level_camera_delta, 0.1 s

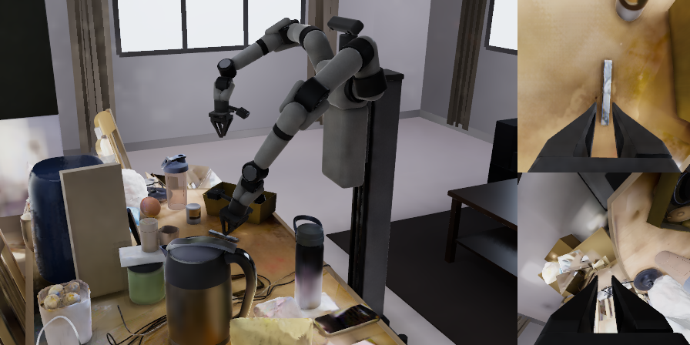R -141 633 2169, 0 100 -1, -36 -1 -93, 21. L -98 813 1685, -33 91 26, 54 -4 84, 25. Camera 845, 0 34 94, 100 0 0

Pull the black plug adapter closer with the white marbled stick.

R500500500500500500499 L515505488507498516501
